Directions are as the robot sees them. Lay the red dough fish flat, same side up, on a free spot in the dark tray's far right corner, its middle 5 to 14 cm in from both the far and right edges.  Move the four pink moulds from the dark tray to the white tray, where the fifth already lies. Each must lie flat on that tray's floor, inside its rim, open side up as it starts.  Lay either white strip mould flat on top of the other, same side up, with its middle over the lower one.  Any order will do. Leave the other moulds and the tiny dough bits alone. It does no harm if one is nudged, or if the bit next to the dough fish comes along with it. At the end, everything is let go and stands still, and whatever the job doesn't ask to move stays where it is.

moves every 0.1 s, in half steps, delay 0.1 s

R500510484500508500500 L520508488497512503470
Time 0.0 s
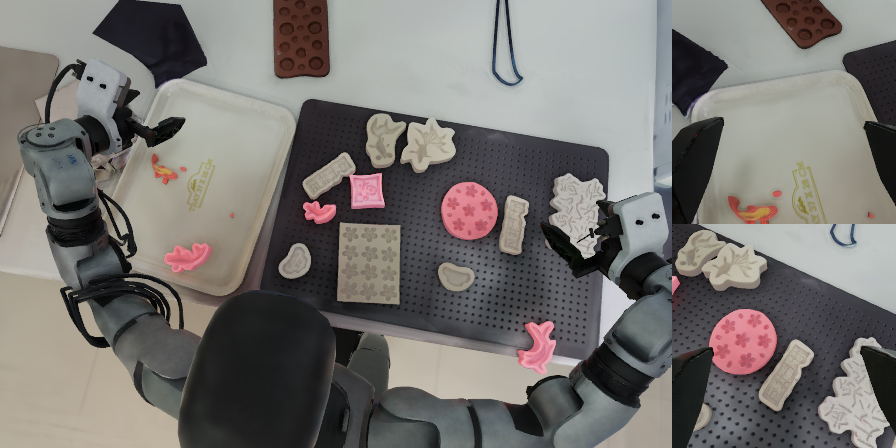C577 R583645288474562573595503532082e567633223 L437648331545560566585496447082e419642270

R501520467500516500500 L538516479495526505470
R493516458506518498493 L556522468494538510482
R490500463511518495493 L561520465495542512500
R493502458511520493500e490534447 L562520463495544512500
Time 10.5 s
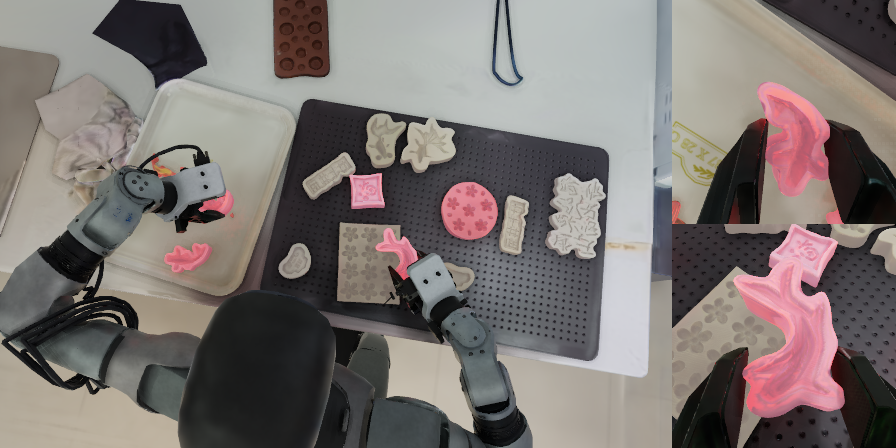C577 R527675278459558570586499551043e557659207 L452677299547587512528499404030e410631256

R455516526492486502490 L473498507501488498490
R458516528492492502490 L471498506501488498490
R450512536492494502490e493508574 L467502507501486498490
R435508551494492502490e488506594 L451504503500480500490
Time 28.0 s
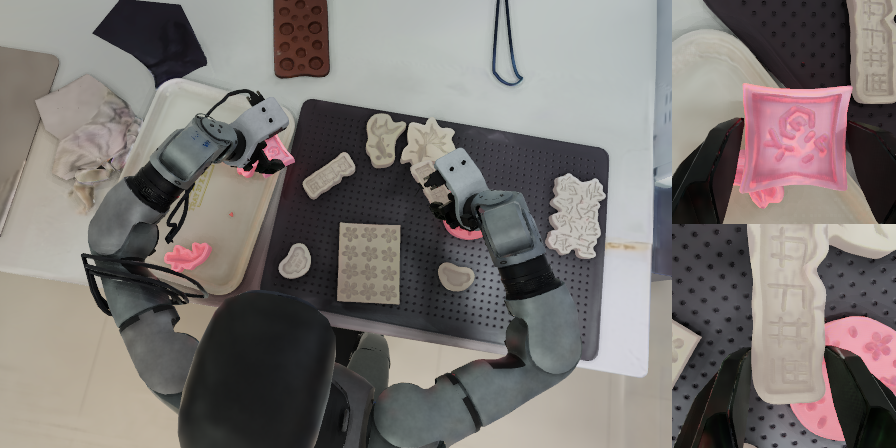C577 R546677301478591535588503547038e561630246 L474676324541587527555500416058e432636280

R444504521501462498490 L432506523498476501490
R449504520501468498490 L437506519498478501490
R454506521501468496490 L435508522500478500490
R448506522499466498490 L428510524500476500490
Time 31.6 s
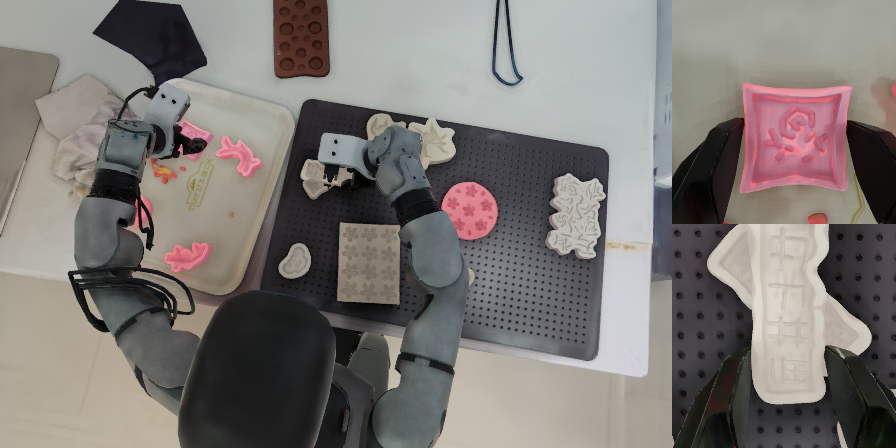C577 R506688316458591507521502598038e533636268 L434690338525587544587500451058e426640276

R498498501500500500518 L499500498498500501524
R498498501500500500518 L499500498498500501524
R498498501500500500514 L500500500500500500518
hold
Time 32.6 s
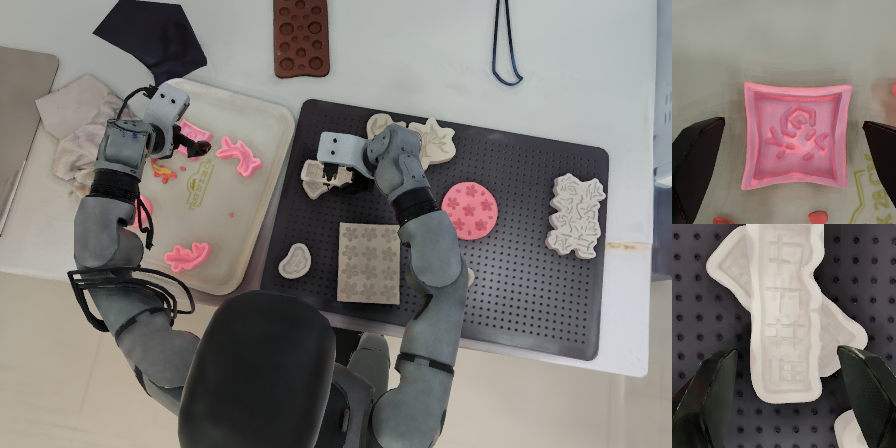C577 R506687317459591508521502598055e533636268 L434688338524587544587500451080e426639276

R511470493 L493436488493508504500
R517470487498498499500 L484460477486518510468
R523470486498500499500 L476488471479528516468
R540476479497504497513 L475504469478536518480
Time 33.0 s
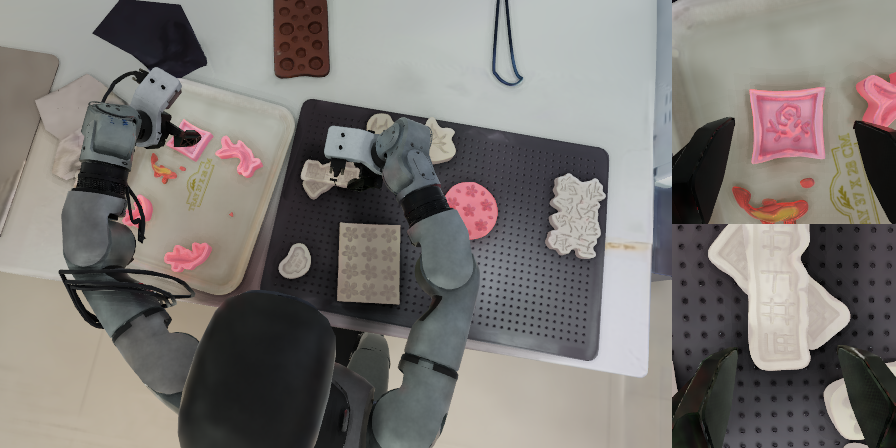C577 R510682316461592509523501597055e536633267 L434678336527588538583499444061e426634277

R549484474497504495513 L474504472479538522500
R556490470496504493521 L467504463483540521500
R560496467496504493515 L465504455484542519500
R563498466494506493508 L466504457488544516500
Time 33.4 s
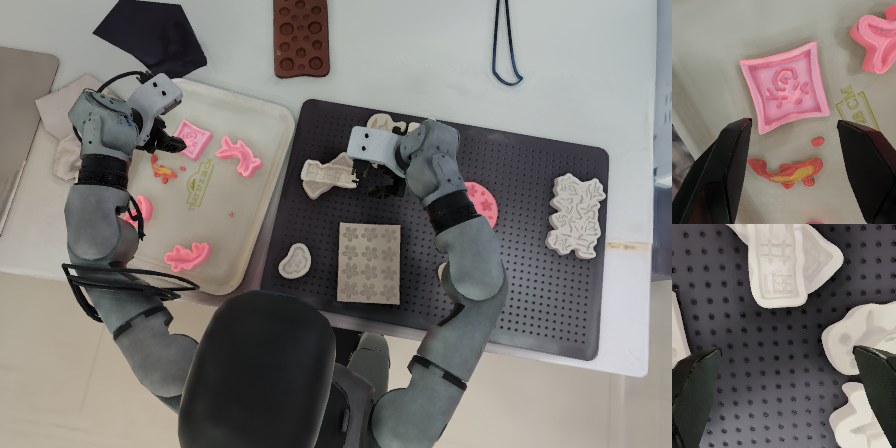C577 R521678313465593510528500596076e543630264 L430678331524594523569500427049e428632278

R563500466494506493500 L478508463488548516500
R564502468494506493500 L485508475490548517500
R566504468496506493500 L487506481490546517500
R566504470496504493500 L490506486492546517500
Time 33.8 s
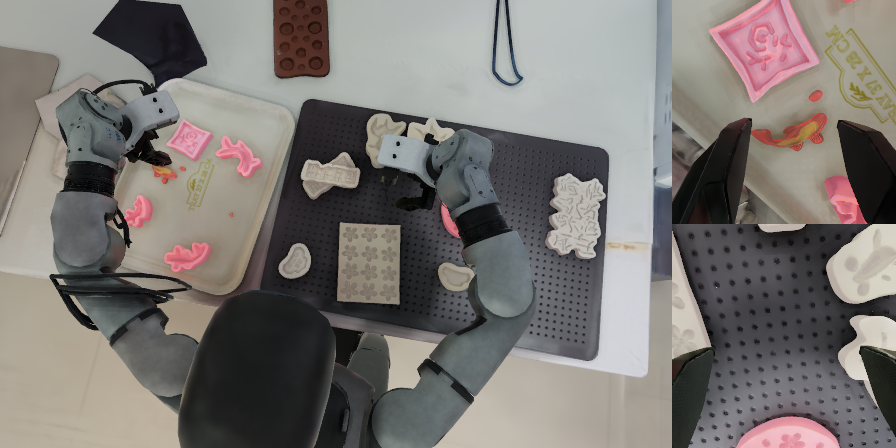C577 R533677309470595510534501594081e550628259 L426679326521597511546500411049e425632276

R568504469495504491500 L489504490494544516500
R568506469495504491500 L489502490496544518500
R570508469494506491500 L489502490496544518500
R568510469494506493500 L489500490497546519500
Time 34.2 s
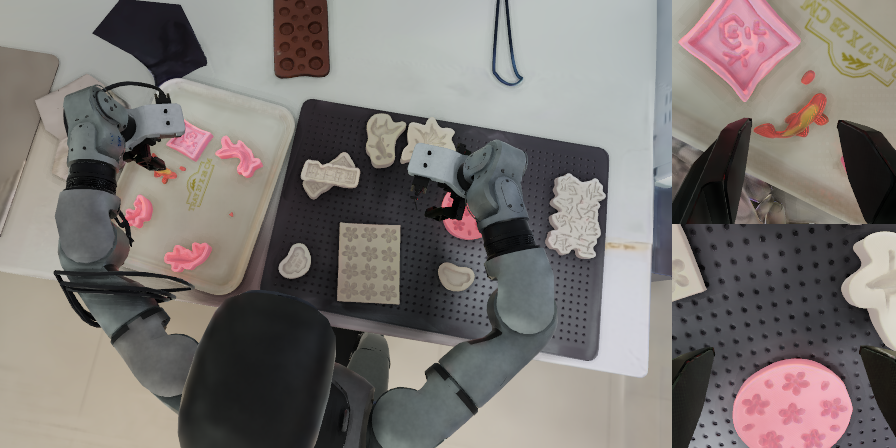C577 R545677304476597509538501592081e555627254 L425679324514599503521500402049e426632276

R571510471496506493500 L489500490497546519500
R581510472495510491500 L489502490499544519500
R578510473495510491500 L491502490501544518500
R553508482497506495500 L494502493501530512500
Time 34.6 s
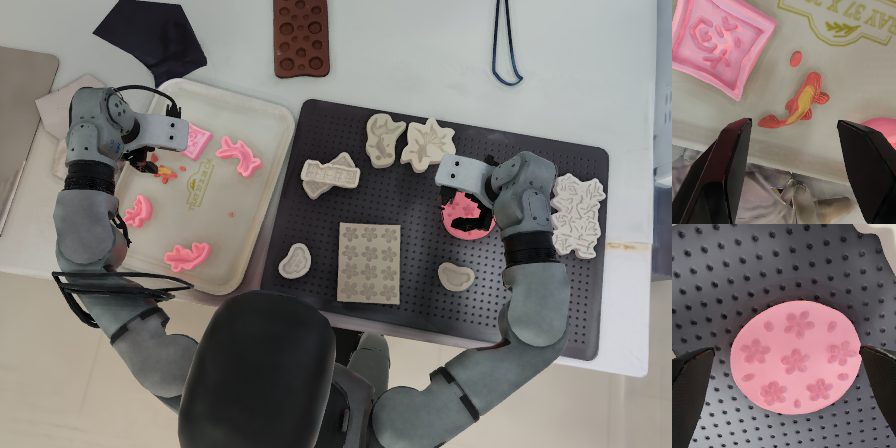C577 R557679300480598507541501591081e558627251 L423679322504600500495500400049e426632276

R549508481497506495500 L497502495501528510500
R547508481497506495500 L497502495501526510500
R549510481497508495500 L495500495503526510500
R537508484497506497500 L497500497502518508500e497484495
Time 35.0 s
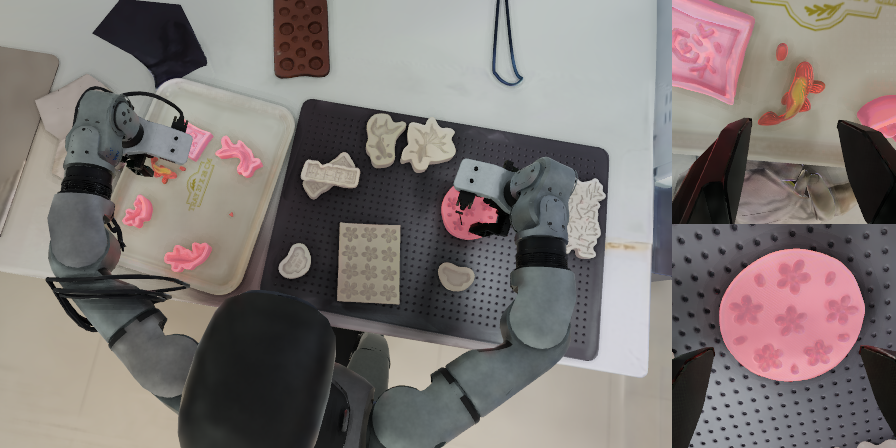C577 R564679298484598507544501590081e558628250 L422680321497600500478500402049e424631275

R531506485497506497500e500494500 L498500499502514506500e499484496
R527506486e500494500 L497504495499512504500
R525508485 L495510491499512504500
R524508487498506501500 L497504497501510504500
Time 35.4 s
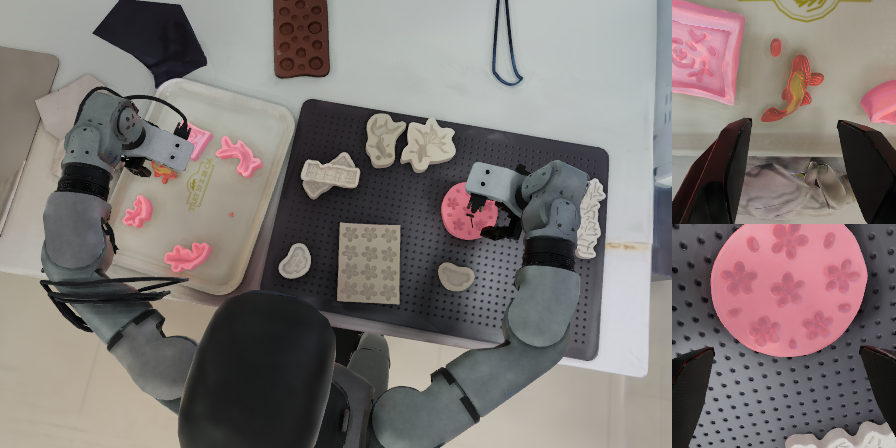C577 R569680296486599505545501589081e558627250 L422680321494600502469500405049e424629274

R522506488 L498502499501510504500
R524506487498506499500 L498500499501510504500
R520508488 L499500498501510504500
R516508490 L499500498501508502500
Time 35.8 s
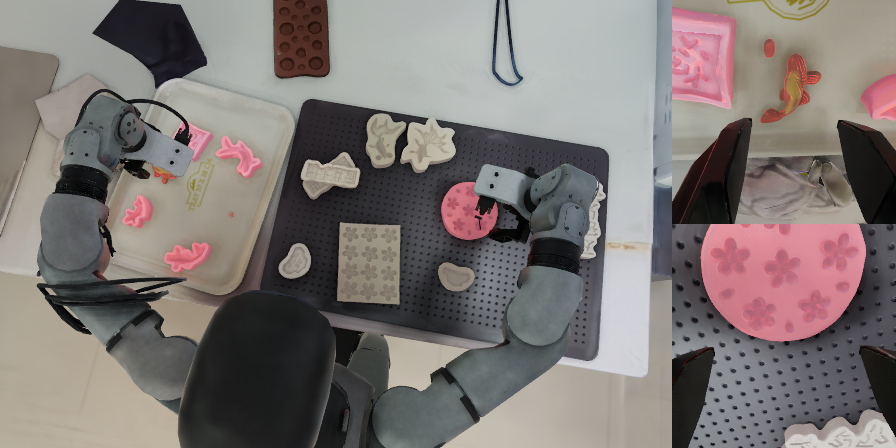C577 R572680295487599506547501588081e558628250 L422680320492600503463500407049e423629273

R510508491
R506506492
R506506492
R504506493
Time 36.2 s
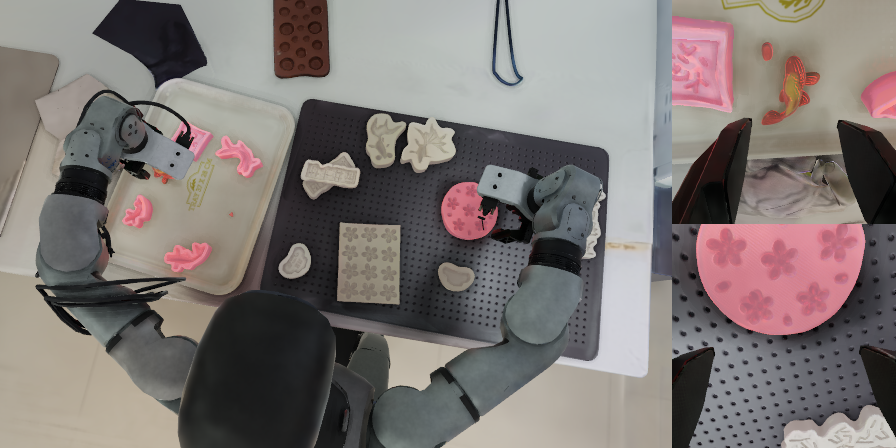C577 R573680295487599506547501588081e558628251 L422680320492600503460500409049e423629273

R504506493
R505504495
R503502495
hold
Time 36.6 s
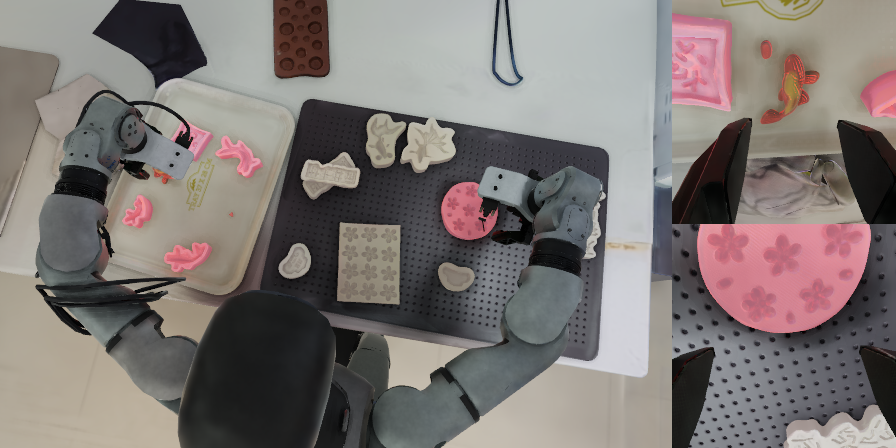C577 R574681294487599505548501588081e558628251 L422680320491600503460499408049e423629273

hold
hold
hold
hold
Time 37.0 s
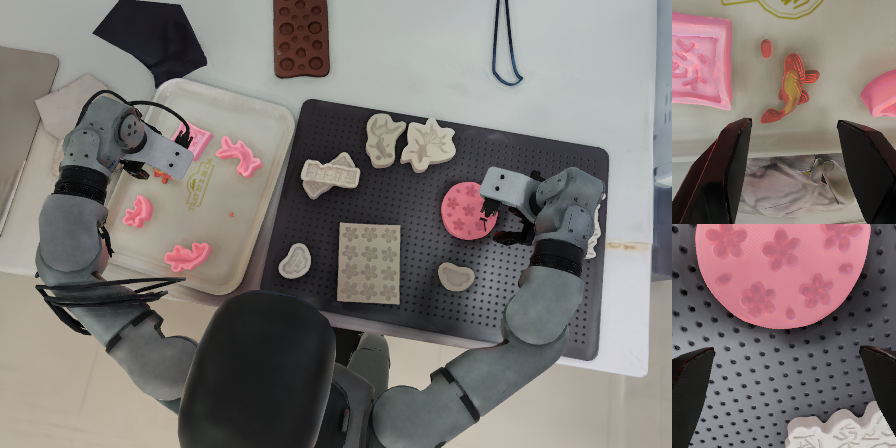C577 R574681294488599505548501587081e558628250 L421680320491600503460500408049e423629273

hold
hold
hold
L502518499500498500500
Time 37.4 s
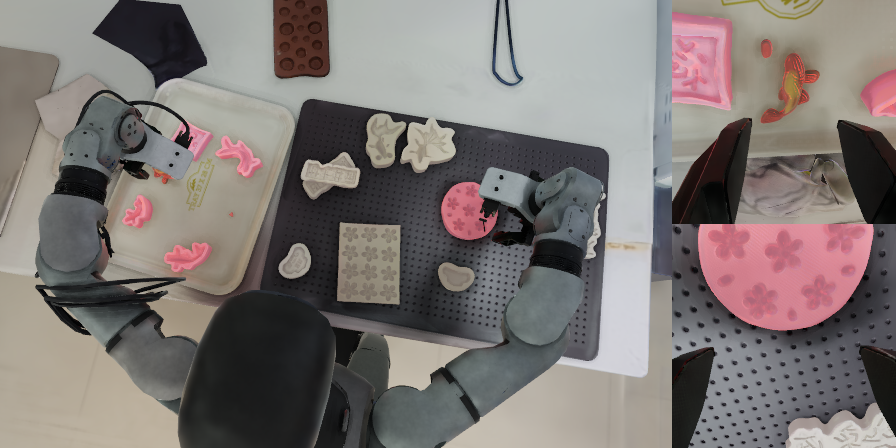C577 R574681294487599505548502588081e558628250 L421680320491600503460500408049e422629273

L505534497
L507546494498496501500
L511548495
L505546497
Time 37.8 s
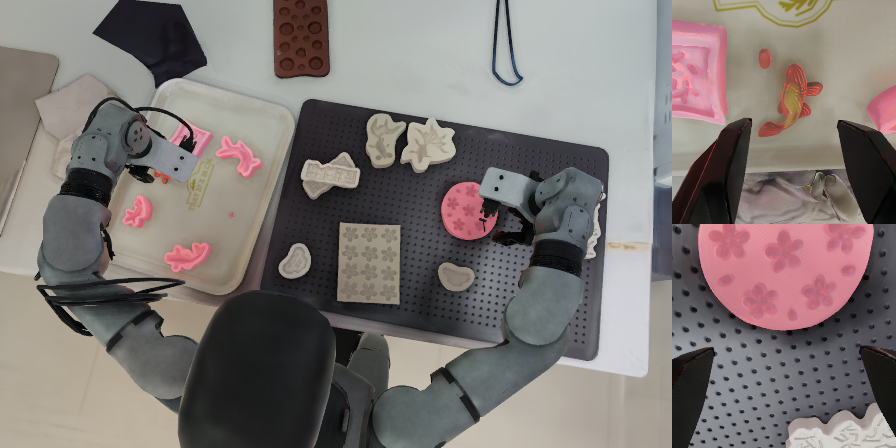C577 R574681294487599505548502588081e558628250 L422685320491600503462500408049e422630273

L508544498
L506528498
L504514499
L500504500
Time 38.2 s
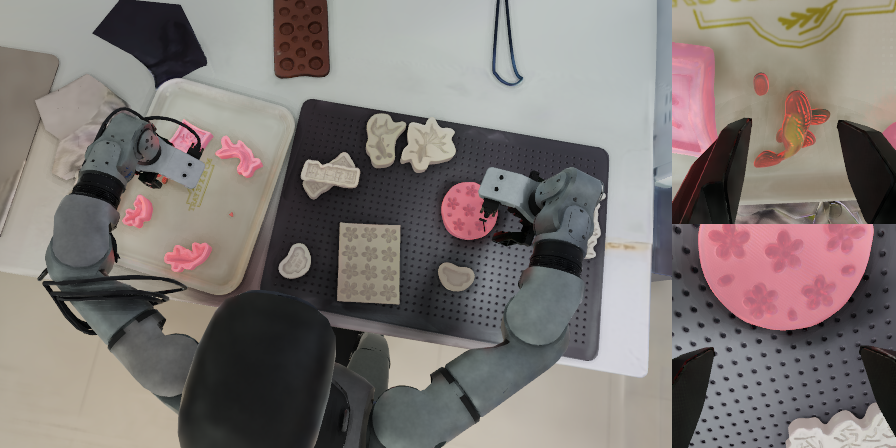C577 R574681294487599505548502588081e558628250 L423691320491600503462500408049e423633274

L501504498
L501504498
L501504498
L503504497500500500460
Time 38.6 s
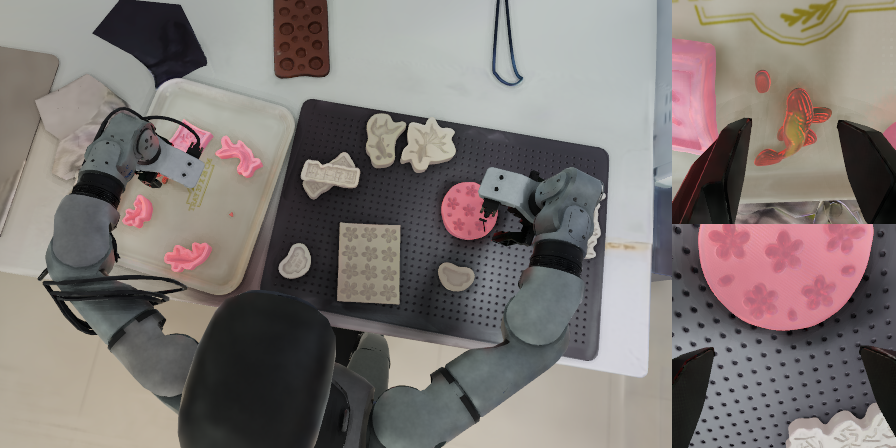C577 R574681294487599505548502588081e558628250 L422691320491600503462500407049e423633274

L501502498500500500460
L502502499500500500472
L501504496498500501490
L500504494496500501494
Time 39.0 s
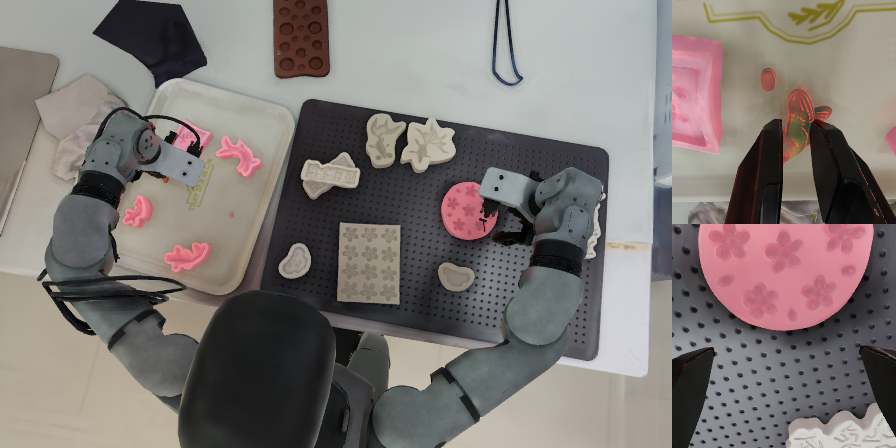C577 R574681294487599505548502588081e558628250 L422691321491599505463502407015e423632274

L500504494496502501494
L498504494498500501494
L499482496
L499460496
L499442498
L499434504
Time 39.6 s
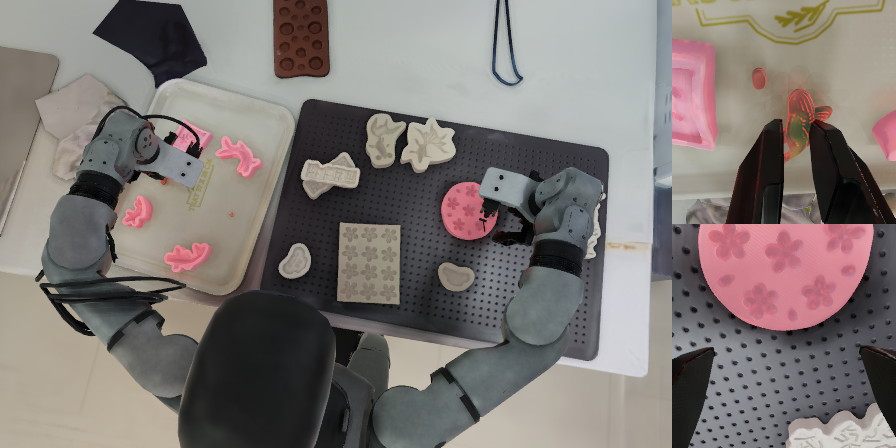C577 R574681294487599505548502588081e558628250 L422688319491600502462499407014e422631273

L502454506
L502476506
L502490506
L502490508
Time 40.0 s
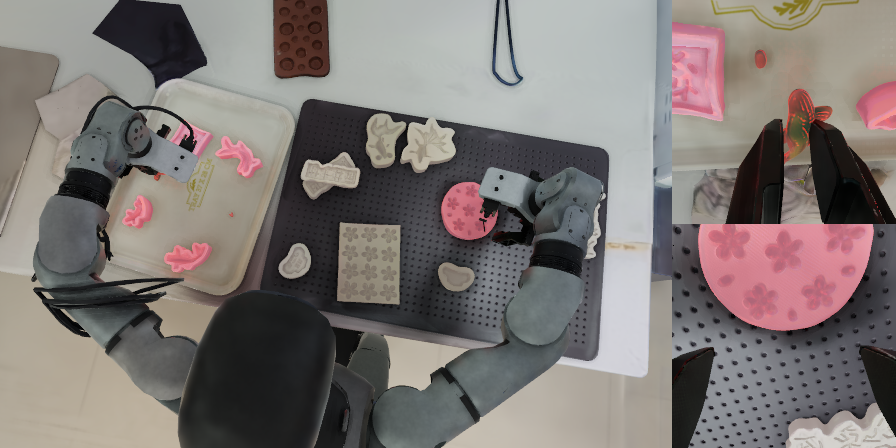C577 R574681294487599505548502588081e558628250 L422682319490600502462498407014e422629272

L502490508
L502490508504500499504
L502492506
L499494504
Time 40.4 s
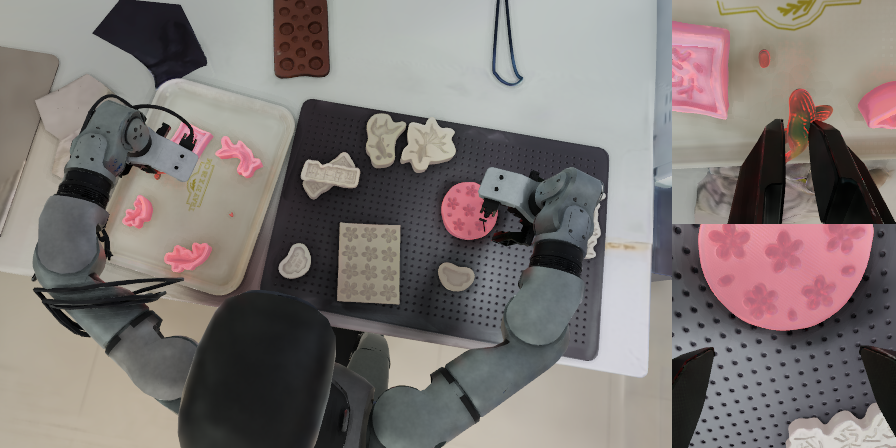C577 R574681294487599505548502588081e558628250 L423681319491600503462499407013e422629272

L499496504
hold
hold
hold
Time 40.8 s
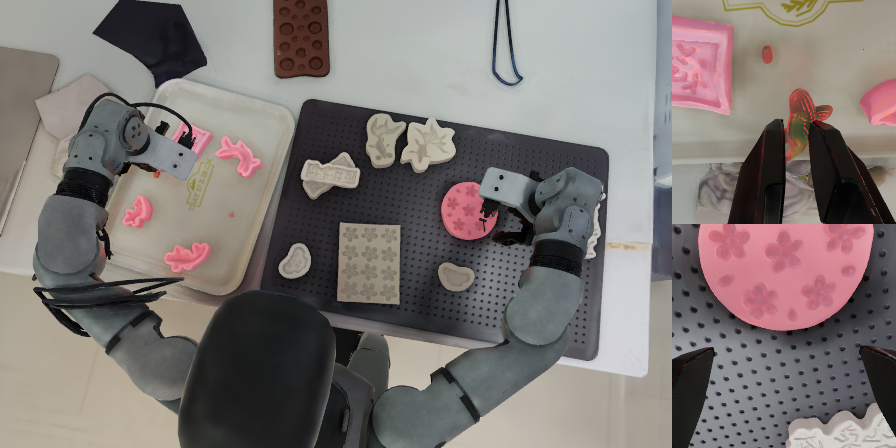C577 R574681294487599505548502588081e558628250 L422681320491600503463500407013e422628272

hold
R499518502 L528498490500496500500
R495534503 L556494479500490500500
R493536506 L566494474500490500500
R496530507 L569496471498488501500
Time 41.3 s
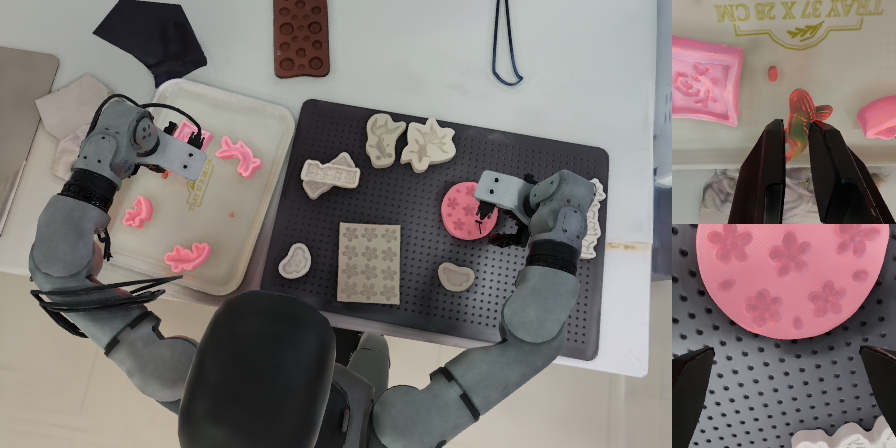C577 R573685293487599504548503588081e558630251 L428680318491600504465501406013e422627272

R496528507 L571496471498488501500
R498528507 L575494470498488499500
R493518506504502501500 L579496469499488498500
R488508507505500505500 L579496469500486500500
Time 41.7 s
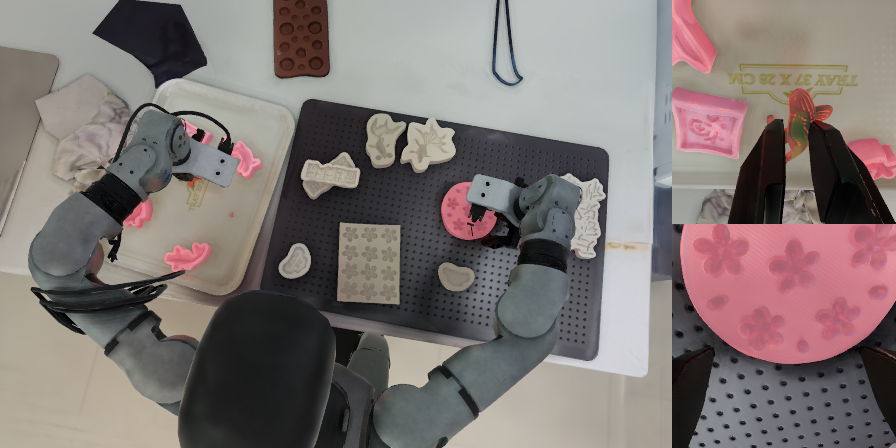C577 R572690294487599504547503588081e558633251 L440678314490599503471500404013e423626273

R483504507506500507500 L579496469500486500500
R478504504507498512500 L577496469500486500500
R479502499509498516500 L577498469499484498500e548484526
R481498497509498518500 L575498472500484500500e552484525
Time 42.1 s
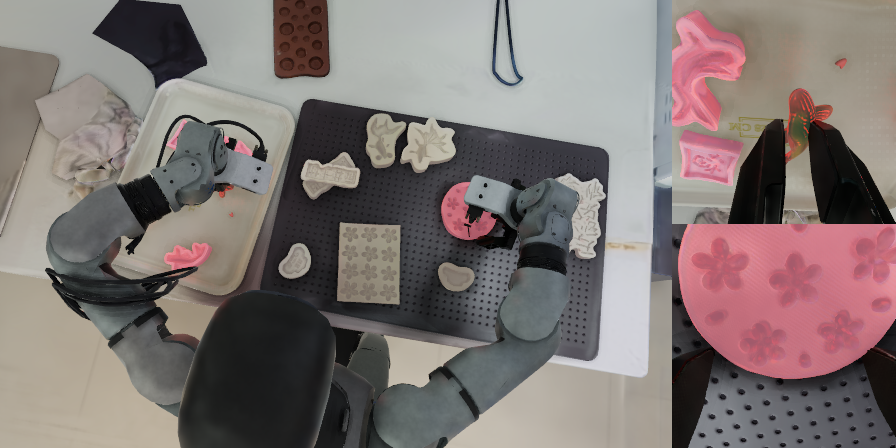C577 R570691294483598508549502587081e559633250 L454678309490600502478500402013e429625277

R477498498511496518500 L570504467498484501500
R475498498512494520500 L565510466497484503500
R473498499512494520500 L569502471500484500500
R473496499512494520500 L571504473500484500500
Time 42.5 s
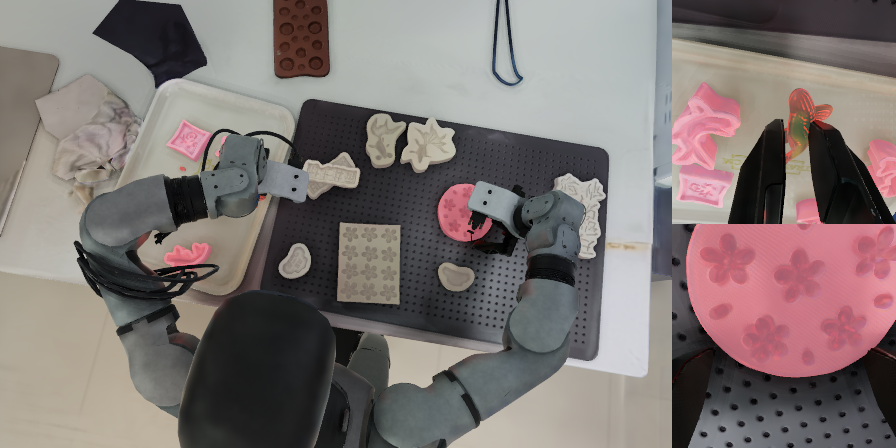C577 R568691293474596513548502588081e561633247 L468678304490599501485499401013e440623282

R475496498512496520500 L571504473500482500500
R475496500512496520500 L570504475500482500500
R473496501512496522500 L568508476502482499500
R475494498512496522500 L567512478501482498500
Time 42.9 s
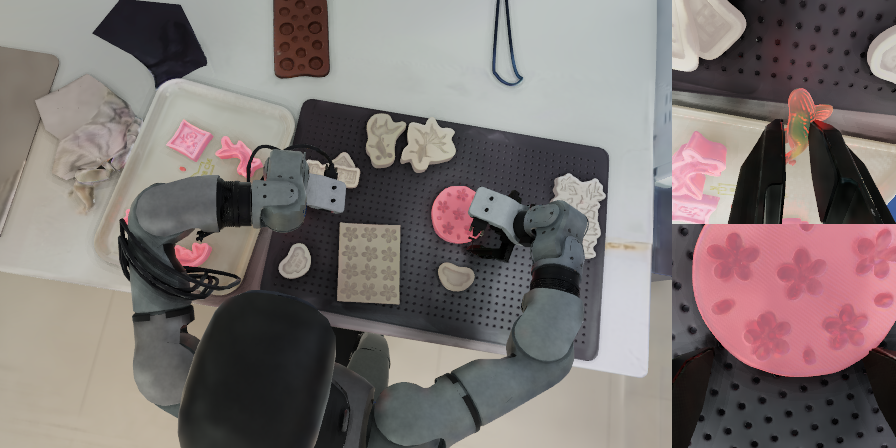C577 R565692292464592517547502588081e562634244 L482679298489599500492499400013e452625284

R477494500512496520500 L559512480501484498500
R477494500511496518500 L543520484500486500500
R477494500511496518500 L530528488498490501500
R479494499510496516500 L521530492498494501500
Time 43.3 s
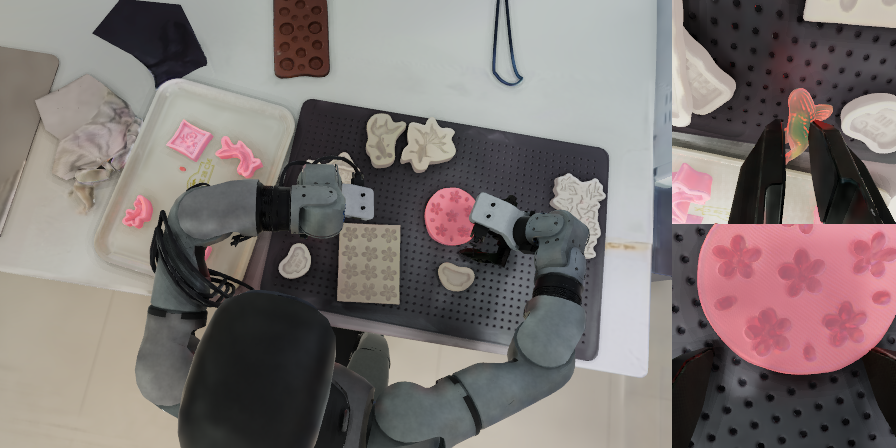C577 R562692291455587521546502589081e563636242 L492682295490599500499500400013e463627283

R482494501508496514500 L514524496
R484494500507496512500 L508520500
R486494502507498511500 L502520501
R488494501507498511500 L498518501
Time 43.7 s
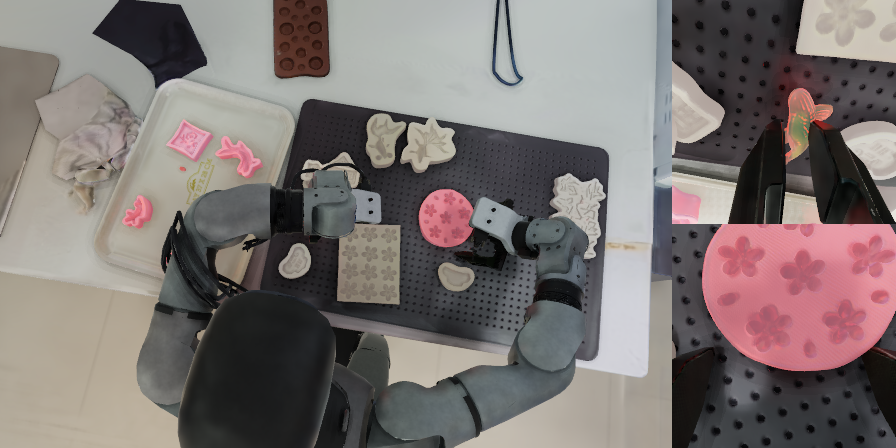C577 R560692290448582523545503589081e563637241 L495686294490599499501499400013e466630283

R490494501507500511500 L499516502e502496499
R492494500507498511500 L499516502e504492499
R492494500506498509500 L498520499
R494496502506500507500 L496518499
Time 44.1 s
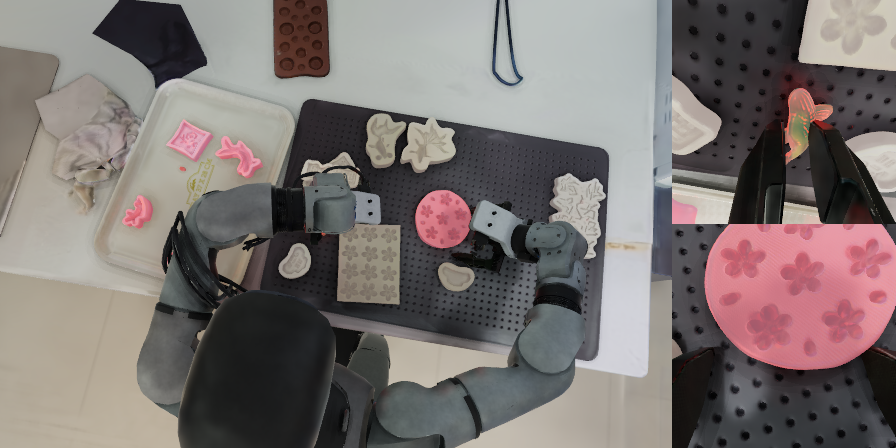C577 R558691289444579525544503590081e564638240 L495689294490600499502499400013e467631283

R499496504505502505500 L498510501
R499496504 L496504501
R501496504 L496502501
R501496504 L496502501
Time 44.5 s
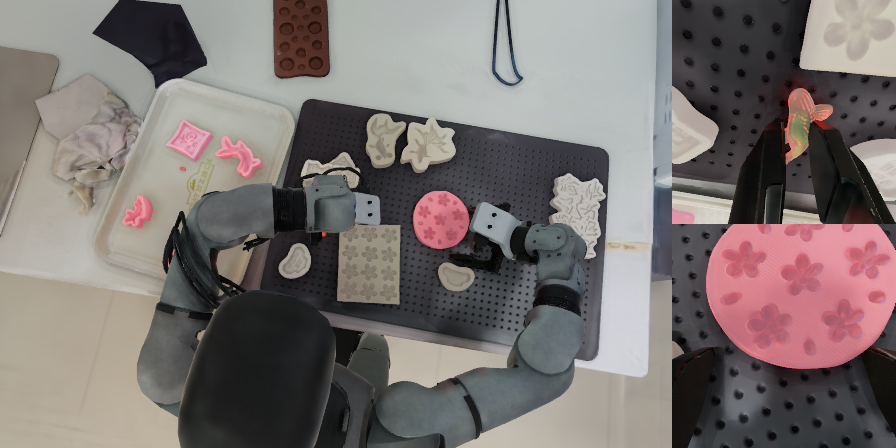C577 R557691289442577526544502590081e564638240 L495690294490600499502499400013e467631283

R501496504 L496502501
hold
hold
hold
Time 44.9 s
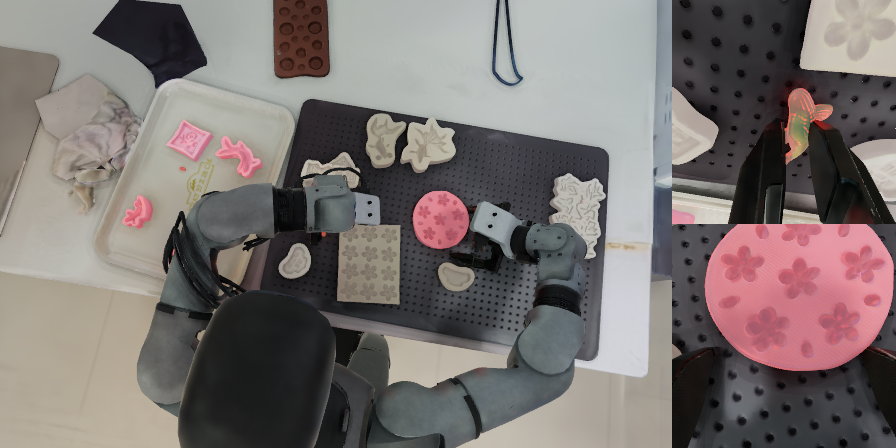C577 R557691290442576527544502590081e564638240 L495690294490600499501499400013e467631283

hold
hold
hold
L498500501500498500540
L498500501500498500540
